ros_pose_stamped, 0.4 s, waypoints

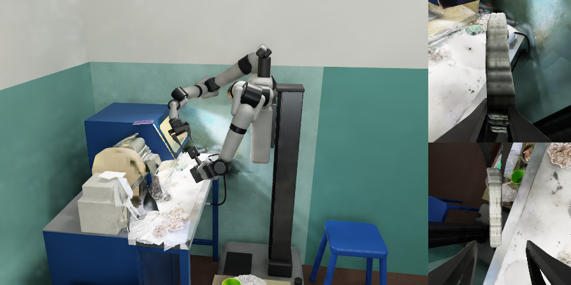R 319 191 230, -52 40 -76, 85 34 -40, 48. L 235 285 153, 21 -92 -32, -84 -34 42, 17. Camera -17 1792 834, 12 -93 -34, -99 -13 0
right_pose: {position: {x: 0.3192, y: 0.1908, z: 0.2304}, orientation: {x: -0.573, y: -0.741, z: 0.001, w: 0.349}}
right_gripper: {position: 0.0480}
left_pose: {position: {x: 0.2346, y: 0.2851, z: 0.1528}, orientation: {x: 0.736, y: -0.345, z: 0.360, w: 0.458}}
left_gripper: {position: 0.0168}

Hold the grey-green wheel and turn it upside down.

right_pose: {position: {x: 0.2848, y: 0.2111, z: 0.1853}, orientation: {x: -0.573, y: -0.742, z: 0.005, w: 0.349}}
right_gripper: {position: 0.0491}
left_pose: {position: {x: 0.2346, y: 0.2851, z: 0.1528}, orientation: {x: 0.736, y: -0.345, z: 0.361, w: 0.458}}
left_gripper: {position: 0.0000}
